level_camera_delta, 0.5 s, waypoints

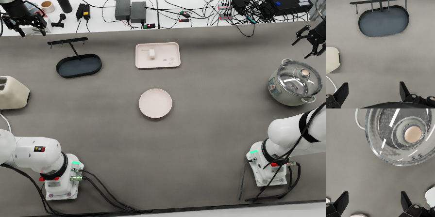R 677 767 688, -38 91 -14, 43 4 -90, 89. L -578 641 674, -2 100 -6, 100 2 7, 88. Camera 1081, -1 90 44, 100 1 0

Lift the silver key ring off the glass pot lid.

R564616457495543512500
